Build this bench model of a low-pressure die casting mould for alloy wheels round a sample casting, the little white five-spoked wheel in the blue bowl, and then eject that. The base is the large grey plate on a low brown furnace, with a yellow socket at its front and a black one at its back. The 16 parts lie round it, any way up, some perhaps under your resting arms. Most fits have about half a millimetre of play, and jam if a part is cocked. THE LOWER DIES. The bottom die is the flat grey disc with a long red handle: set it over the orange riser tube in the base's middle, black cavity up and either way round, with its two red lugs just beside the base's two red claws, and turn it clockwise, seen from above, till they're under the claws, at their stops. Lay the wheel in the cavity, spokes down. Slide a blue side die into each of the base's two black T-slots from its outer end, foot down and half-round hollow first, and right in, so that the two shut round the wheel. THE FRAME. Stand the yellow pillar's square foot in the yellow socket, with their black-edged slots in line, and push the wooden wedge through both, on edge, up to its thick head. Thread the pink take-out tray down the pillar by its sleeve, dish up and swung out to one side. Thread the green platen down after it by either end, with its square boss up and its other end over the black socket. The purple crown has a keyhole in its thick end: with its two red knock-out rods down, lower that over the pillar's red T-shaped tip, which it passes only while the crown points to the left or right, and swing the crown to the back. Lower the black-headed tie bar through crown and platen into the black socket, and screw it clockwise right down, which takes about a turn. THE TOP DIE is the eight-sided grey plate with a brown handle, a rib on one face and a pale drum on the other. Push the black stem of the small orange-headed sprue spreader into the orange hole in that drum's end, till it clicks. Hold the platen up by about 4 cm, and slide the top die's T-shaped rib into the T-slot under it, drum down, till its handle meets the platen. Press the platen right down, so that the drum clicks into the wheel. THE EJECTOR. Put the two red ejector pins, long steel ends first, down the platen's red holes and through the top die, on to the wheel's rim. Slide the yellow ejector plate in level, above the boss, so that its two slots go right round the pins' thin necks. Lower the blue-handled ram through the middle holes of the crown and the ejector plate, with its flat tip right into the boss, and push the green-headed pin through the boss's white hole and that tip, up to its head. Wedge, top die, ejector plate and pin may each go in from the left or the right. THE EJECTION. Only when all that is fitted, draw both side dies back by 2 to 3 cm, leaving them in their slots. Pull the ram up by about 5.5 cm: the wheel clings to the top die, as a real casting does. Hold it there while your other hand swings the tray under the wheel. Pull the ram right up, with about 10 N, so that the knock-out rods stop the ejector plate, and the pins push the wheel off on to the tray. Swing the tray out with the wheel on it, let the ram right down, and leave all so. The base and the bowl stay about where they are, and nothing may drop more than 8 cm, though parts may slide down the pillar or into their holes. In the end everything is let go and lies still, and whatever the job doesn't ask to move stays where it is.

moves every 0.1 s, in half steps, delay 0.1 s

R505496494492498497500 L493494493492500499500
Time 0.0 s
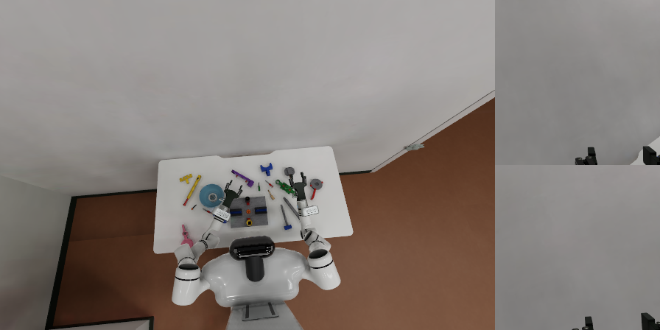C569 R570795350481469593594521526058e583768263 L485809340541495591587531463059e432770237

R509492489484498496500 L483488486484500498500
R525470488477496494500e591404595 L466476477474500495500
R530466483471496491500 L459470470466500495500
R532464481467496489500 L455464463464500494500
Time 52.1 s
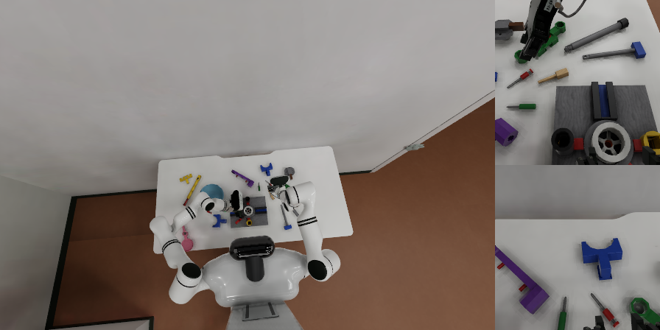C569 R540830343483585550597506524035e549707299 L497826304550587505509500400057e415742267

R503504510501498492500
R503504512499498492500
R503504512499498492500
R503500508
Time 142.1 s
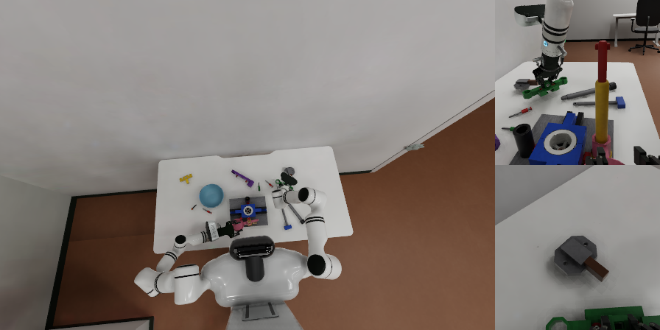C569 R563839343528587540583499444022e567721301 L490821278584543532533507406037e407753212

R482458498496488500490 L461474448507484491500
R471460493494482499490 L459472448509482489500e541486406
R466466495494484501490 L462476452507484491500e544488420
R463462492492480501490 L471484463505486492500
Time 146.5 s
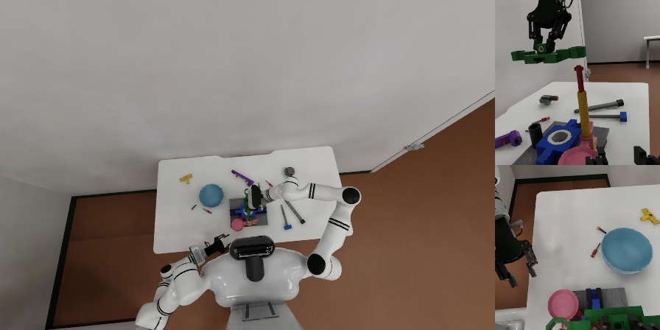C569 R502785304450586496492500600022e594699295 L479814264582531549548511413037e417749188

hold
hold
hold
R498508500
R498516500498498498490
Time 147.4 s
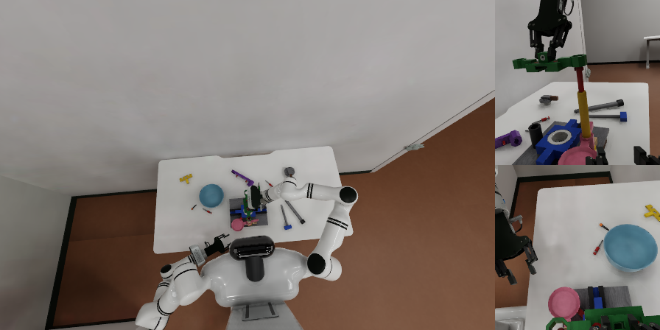C569 R502788304451587494491501600022e593702296 L479814264582531549548511413037e417749188

R500512502
R500510500
R500510500
R498512502
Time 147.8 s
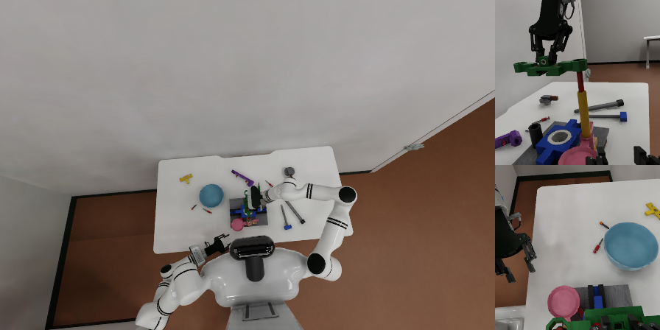C569 R502790304451587494491501600022e593703296 L479814264582531549548511413037e417749188

R500508500
hold
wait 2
R500518502
R500538500
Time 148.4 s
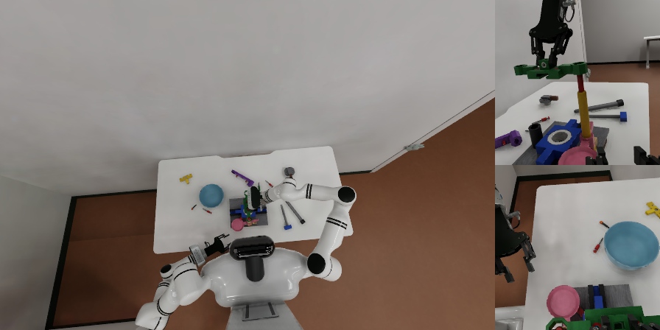C569 R502792304451587495491501600022e593705297 L479814264582531549548511413037e417749188

R500544498
R498538500
R498530500
R500524500
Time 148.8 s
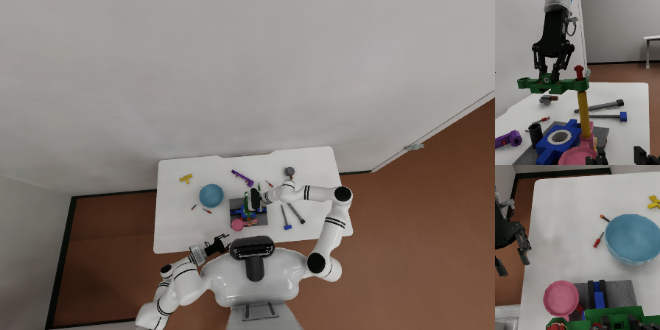C569 R502801304451587495491501600022e592710297 L479814264582531549548511413037e417749188

R498530500
R500538502
R500548500
R500554500
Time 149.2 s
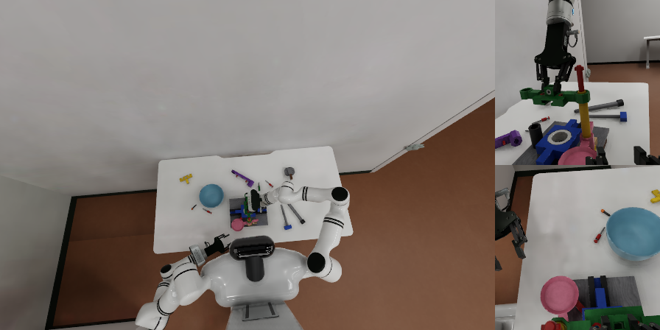C569 R502808305451587495491501600022e591714297 L479814264582531549548511413037e417749188

R498554496
R498546498
R498534498
R498528500
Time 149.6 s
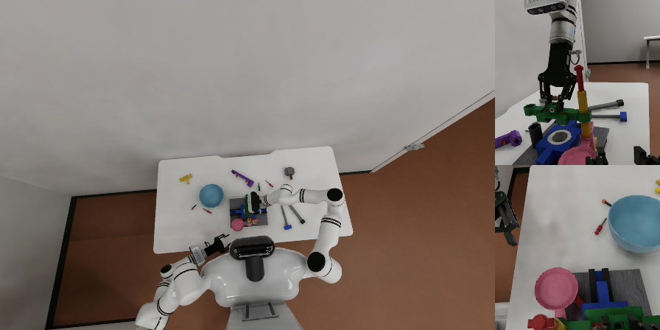C569 R503817304451587495491501600022e590721297 L479814264582531549548511413037e417749188

R498524500e498528496
R500522500e501526494
R500518498
R500516498
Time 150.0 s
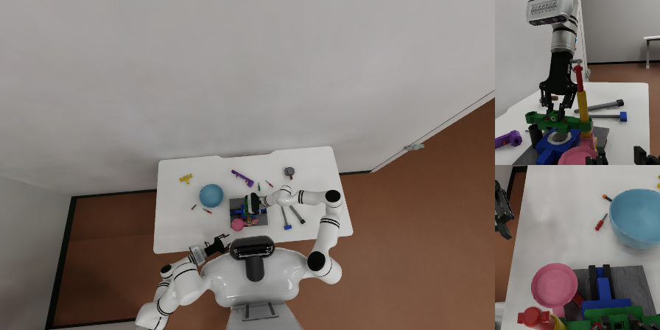C569 R502821304451587495491501600022e590725297 L479814264582531549548511413037e417749188

R500516500
R500516500
R500512500
R500508500
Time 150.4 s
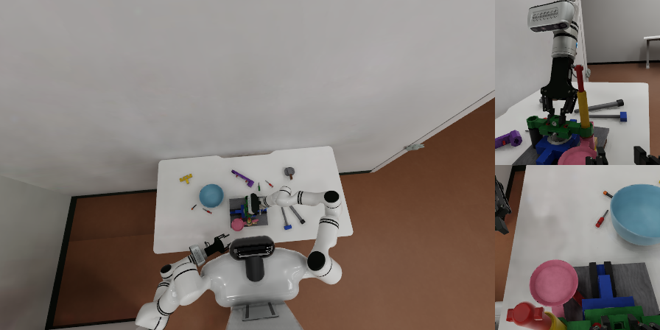C569 R502824304451587494491501600022e589727296 L479814264582531549548511413037e417749188

hold
hold
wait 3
R500500500502500500514
R500500500502500500514
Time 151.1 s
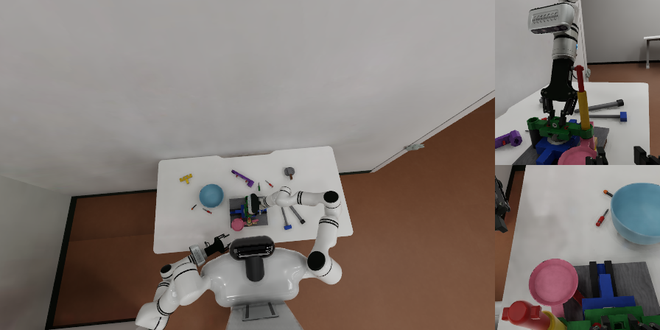C569 R502825304451587495491501600022e589727296 L479814264582531549548511413037e417749188

R500498500500500500512
hold
hold
hold
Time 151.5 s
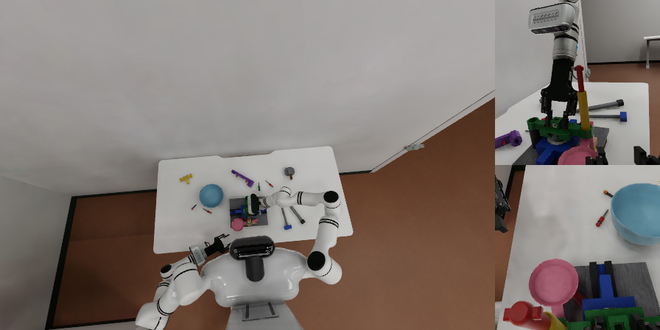C569 R502825304451587495491501600035e589727296 L479814264582531549548511413037e417749188

hold
hold
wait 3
R510482501
R520464502
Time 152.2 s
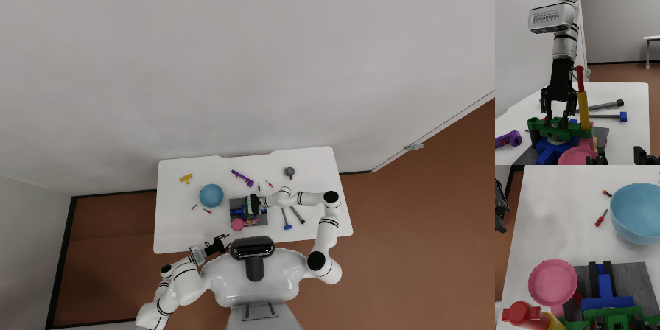C569 R503824304451587495491501600035e590726296 L479814264582531549548511413037e417749188

R527458509
R531460511500504500500
R530484523502512502500
R529508533504518504500
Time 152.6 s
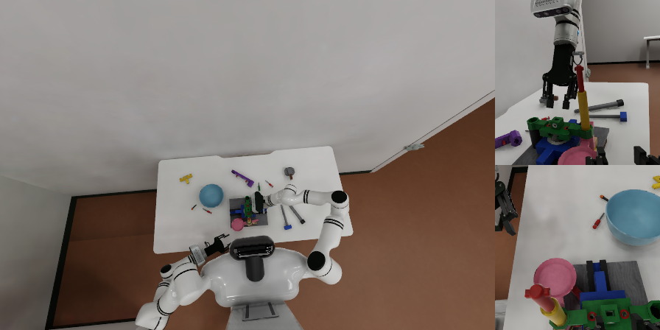C569 R507817306450587496493500600035e595722295 L479814264582531549548511413037e417749188

R532528541503524506508
R533536549503528510508
R526530539501520506500
R527532537501520508505
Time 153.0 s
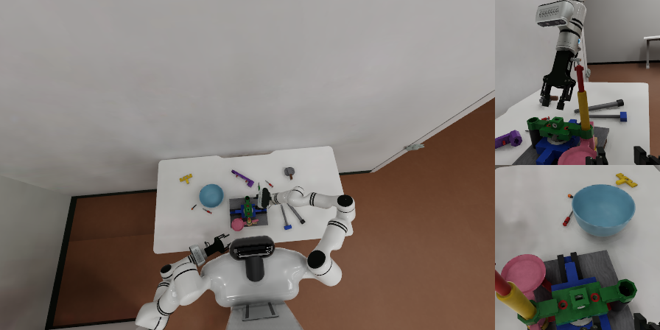C569 R515822315446584508510498599042e602726290 L479814264582531549548511413037e417749188

R524534545503526512505e525546468
R527534537501524508500
R523532536501522510506
R524534545503524512505
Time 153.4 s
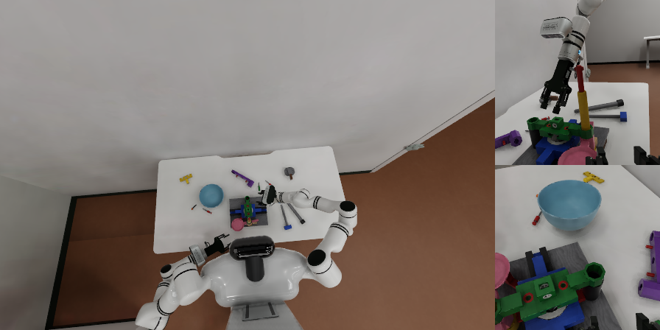C569 R519827323443580517524496597048e605732286 L479814264582531549548511413037e417749188

R525532535499524512500
R518526526499520512505
R515524528499518510505
R514524519497514508500
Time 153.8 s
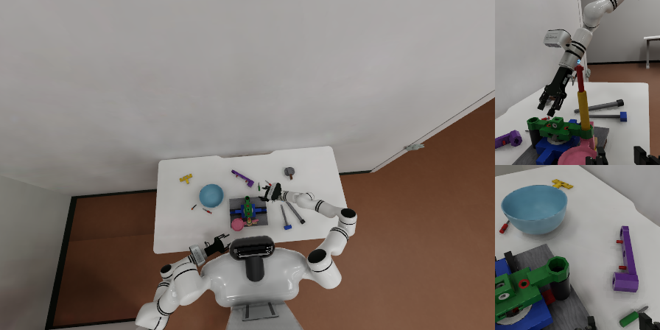C569 R524833333440575528539496592055e607741279 L479814264582531549548511413037e417749188

R509518515497512508500
R507516511497510506500
R502512504500506504500
R502508504500506504500
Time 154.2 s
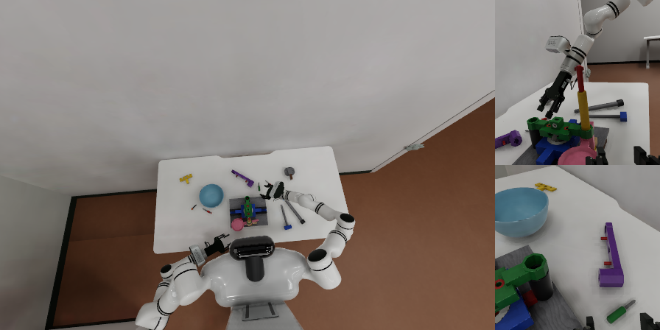C569 R526836336439573532545498589056e606747275 L479814264582531549548511413037e417749188

R503508506500506504500
R505508511500506504500
R503510506498506504500
R503512506498508504500
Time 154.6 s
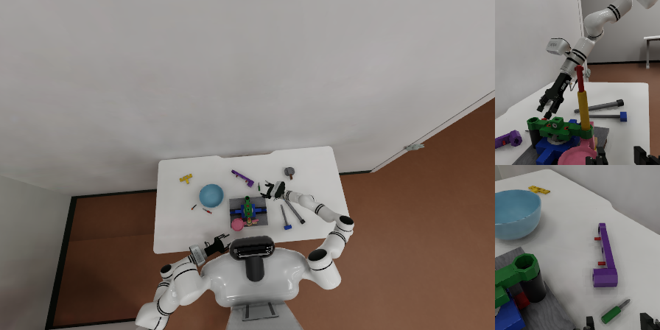C569 R527837338439571534548499588056e606749273 L479814264582531549548511413037e417749188

R502508502
hold
hold
hold
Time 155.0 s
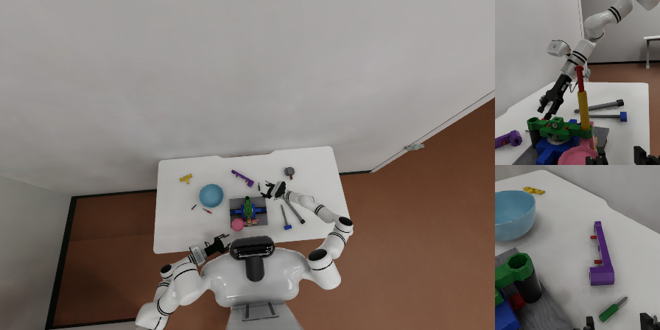C569 R527838338439571535550499587056e605750273 L479814264582531549548511413037e417749188

R481506510
R464514521
R441516528
R437516530
R452508517
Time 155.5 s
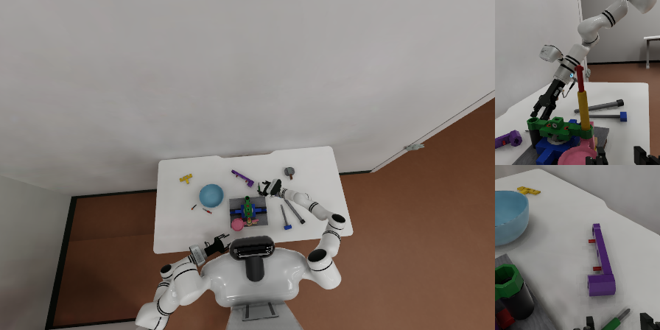C569 R520842344440571536551499586056e597754276 L479814264582531549548511413037e417749188

R461510512500498504500e457520504
R464516515e453522503
R461516508
R467512505
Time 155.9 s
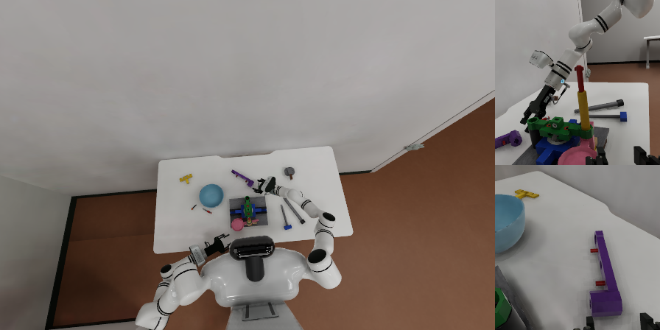C569 R513844347439571536550499587056e588757278 L479814264582531549548511413037e417749188

R477512506
R480512502
R484508500
R486508503
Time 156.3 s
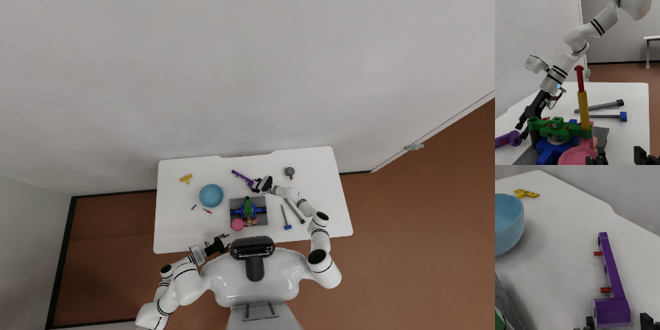C569 R510847349439570536550500587056e582758279 L479814264582531549548511413037e417749188

R488510503
R484510500
R484510500
R488504501
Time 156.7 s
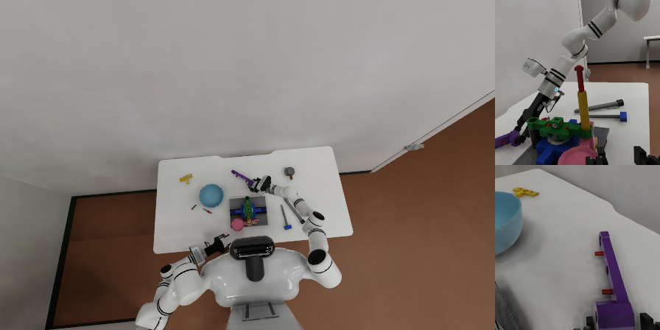C569 R508849350439570536550499587056e578759280 L479814264582531549548511413037e417749188

R492500497
hold
hold
hold
R498500500500500500460
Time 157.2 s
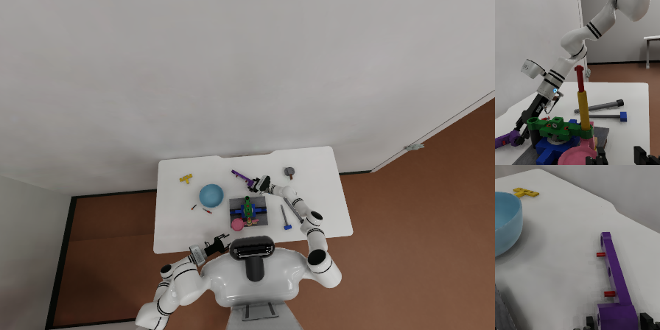C569 R508849350439570536550500587056e576759280 L479814264582531549548511413037e417749188

R498500500500500500460
R498500500500500500460
R498500500500500500461
R500500500500500500461
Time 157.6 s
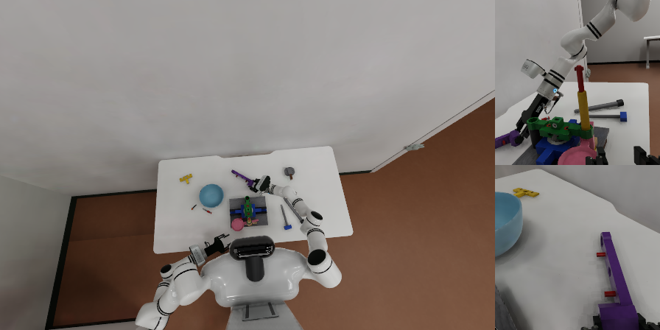C569 R508849350439570536550500587040e576759280 L479814264582531549548511413037e417749188

R500500500500498500461
hold
hold
hold
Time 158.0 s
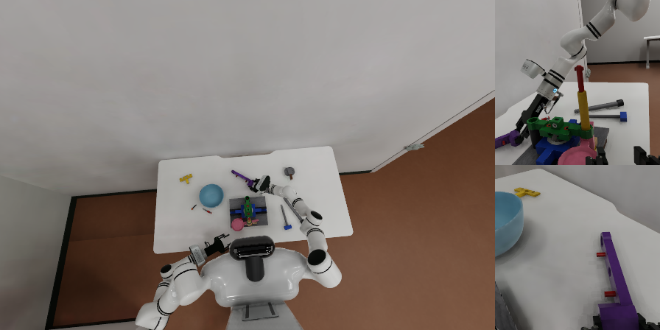C569 R507849350438570535549500587040e577759280 L479814264582531549548511413037e416749189

hold
R500480500 L491496513496504502500
R500460500 L483492526489508505500
R507450507506496497490 L471488545485512509500
R513450511509496495490 L464484555481516508500
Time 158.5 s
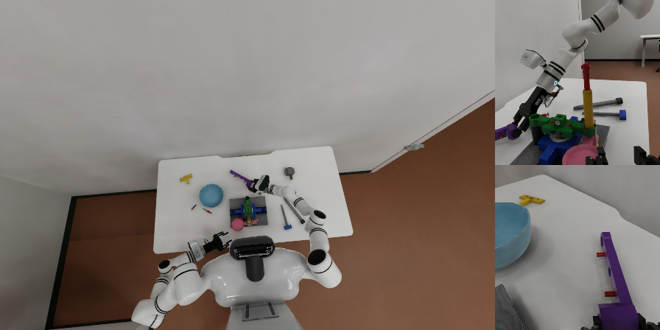C569 R506842348437570534549501587040e582756281 L476813269583536543545504411037e411747194

R509464511509496495490 L474488542489512507500
R505472515513490493490 L474488542489512507500e464490561
R495472512517484492490 L469488547479514508500e460486580
R493476509515488493490 L469486551487512509500
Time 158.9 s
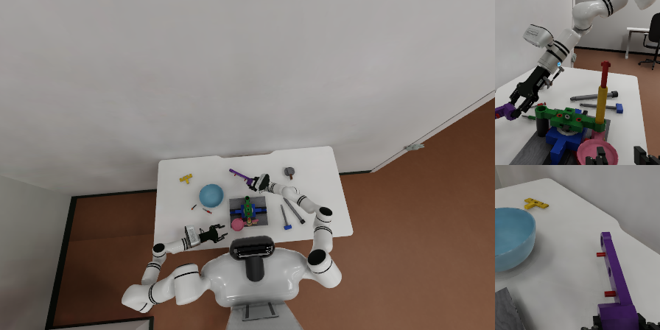C569 R505836349438570535543493590040e587752284 L470810278584544530537493407037e401744209

R491474509515486493490 L469488547487514509500
R489468509521480492490 L465488551479514508500
R489472507517482492490 L469486549485510509500
R491476505517484492490 L471488547485512509500
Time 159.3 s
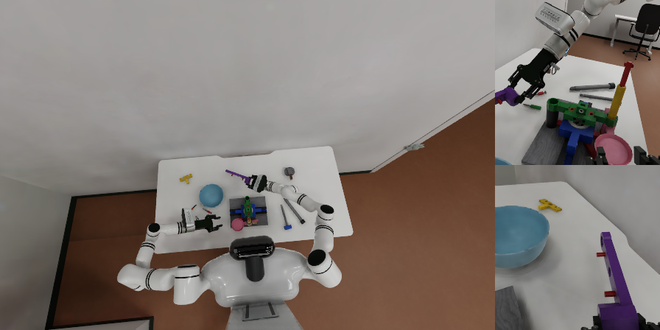C569 R503831349437569535531481593040e588749286 L464807288584551518530484406037e396740227

R487468507521480490490e505488507 L465488551479514510500
R489474505517484494490 L471486551485510509500e510488585
R490474499519482492490 L471486547485510511500e522490587
R489474491523478488490 L467486551481512510500
